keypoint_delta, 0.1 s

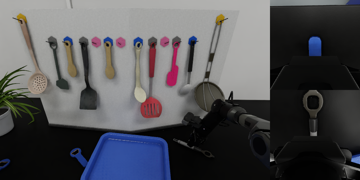R 269 504 485, -28 94 18, -55 -1 -83, 39. L -568 515 335, 2 99 15, -100 1 3, 47. Camera 549, 0 43 90, 100 0 0

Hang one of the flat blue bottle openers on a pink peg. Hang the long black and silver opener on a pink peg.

R500525500504499505499500498 L498519502492499504501501503
